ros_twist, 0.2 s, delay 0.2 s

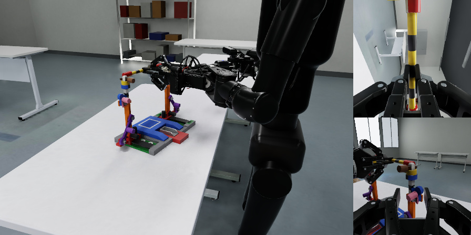R 371 -105 221, 83 56 0, 56 -83 1, 43. L 486 70 250, 99 -16 0, -1 -2 100, 11. Camera 28 912 470, 34 -85 -40, -93 -37 0

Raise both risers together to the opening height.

right_twist: {linear: {x: 0.000, y: 0.000, z: 0.000}, angular: {x: 0.00, y: 0.00, z: 0.00}}
right_gripper: {position: 0.045}
left_twist: {linear: {x: 0.002, y: -0.002, z: -0.011}, angular: {x: 0.00, y: 0.00, z: 0.00}}
left_gripper: {position: 0.000}
